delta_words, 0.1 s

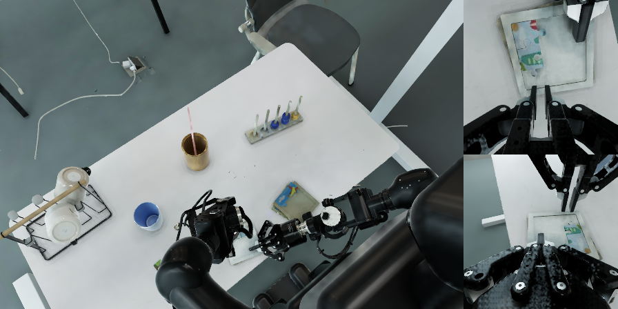R 67 1087 156, -83 49 -26, -29 0 96, 0. L -15 1068 182, 0 100 0, 20 0 -98, 12. Camera 1108, 0 92 40, 100 0 0

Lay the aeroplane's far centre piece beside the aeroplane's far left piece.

R tipaway 0 L right 7 down 2 away 5 ccw 3 open 1
